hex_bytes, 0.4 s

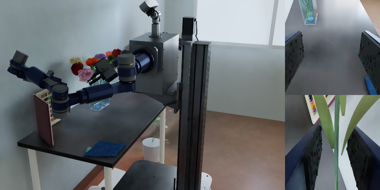R -341 617 1943, -80 50 -34, -59 -54 60, 23. L -418 499 1515, 41 46 79, 89 -1 -45, 51. Base. Camera 844, 0 34 94, 100 0 0

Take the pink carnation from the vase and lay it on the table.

7FF80D8187F9806804F9A80080080080080080065B800800800
